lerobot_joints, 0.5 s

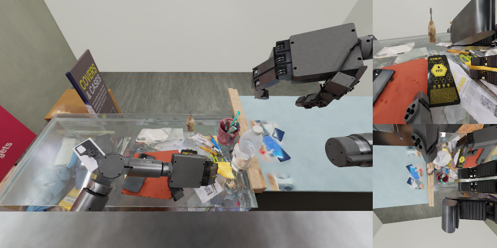R joints -39 82 -98 125 77 -97 151, 385 -253 361, 20 -16 -97, -63 -78 0, 61, tips -59 -57 143, -75 -126 141, -52 -147 140, -6 -90 64. L joints -91 -97 -64 103 -52 -70 -74, 317 -9 46, 47 28 -84, 42 -91 -7, 115, tips -60 52 145, -88 181 129, -66 207 124, -11 105 32. Torso joints 274. Base. Head 0 50. Camera 58 -1 632, 64 0 -77, 0 -100 0
{"right_j1.pos": -38.8, "right_j2.pos": 82.1, "right_j3.pos": -98.3, "right_j4.pos": 124.9, "right_j5.pos": 77.3, "right_j6.pos": -96.8, "right_j7.pos": 150.5, "right_grip.pos": 49, "right_thumb_x.pos": -58.8, "right_thumb_y.pos": -56.6, "right_thumb_z.pos": 142.6, "right_index_x.pos": -74.9, "right_index_y.pos": -126.0, "right_index_z.pos": 141.3, "right_middle_x.pos": -52.1, "right_middle_y.pos": -146.7, "right_middle_z.pos": 140.2, "right_ring_x.pos": -5.5, "right_ring_y.pos": -89.9, "right_ring_z.pos": 63.9, "left_j1.pos": -90.7, "left_j2.pos": -96.7, "left_j3.pos": -64.5, "left_j4.pos": 103.1, "left_j5.pos": -51.8, "left_j6.pos": -70.1, "left_j7.pos": -73.7, "left_grip.pos": 89, "left_thumb_x.pos": -60.4, "left_thumb_y.pos": 52.3, "left_thumb_z.pos": 145.1, "left_index_x.pos": -87.7, "left_index_y.pos": 180.5, "left_index_z.pos": 129.0, "left_middle_x.pos": -66.4, "left_middle_y.pos": 207.3, "left_middle_z.pos": 124.4, "left_ring_x.pos": -11.1, "left_ring_y.pos": 104.8, "left_ring_z.pos": 32.0, "t1.pos": 273.7, "forward.pos": 0.0, "left.pos": 0.0, "turn_left.pos": 0.0, "pan.pos": 0.0, "tilt.pos": 49.9}

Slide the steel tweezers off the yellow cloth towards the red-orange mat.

{"right_j1.pos": -38.8, "right_j2.pos": 82.1, "right_j3.pos": -98.3, "right_j4.pos": 124.9, "right_j5.pos": 77.3, "right_j6.pos": -96.8, "right_j7.pos": 150.5, "right_grip.pos": 51, "right_thumb_x.pos": -58.7, "right_thumb_y.pos": -56.9, "right_thumb_z.pos": 142.4, "right_index_x.pos": -74.9, "right_index_y.pos": -126.0, "right_index_z.pos": 141.3, "right_middle_x.pos": -52.1, "right_middle_y.pos": -146.7, "right_middle_z.pos": 140.2, "right_ring_x.pos": -5.5, "right_ring_y.pos": -89.9, "right_ring_z.pos": 63.9, "left_j1.pos": -92.8, "left_j2.pos": -97.2, "left_j3.pos": -66.1, "left_j4.pos": 98.5, "left_j5.pos": -54.0, "left_j6.pos": -69.5, "left_j7.pos": -70.5, "left_grip.pos": 92, "left_thumb_x.pos": -60.3, "left_thumb_y.pos": 53.1, "left_thumb_z.pos": 144.8, "left_index_x.pos": -87.4, "left_index_y.pos": 180.0, "left_index_z.pos": 129.0, "left_middle_x.pos": -66.3, "left_middle_y.pos": 207.0, "left_middle_z.pos": 124.5, "left_ring_x.pos": -11.1, "left_ring_y.pos": 104.8, "left_ring_z.pos": 32.2, "t1.pos": 273.7, "forward.pos": 0.0, "left.pos": 0.0, "turn_left.pos": 0.0, "pan.pos": 0.0, "tilt.pos": 49.8}
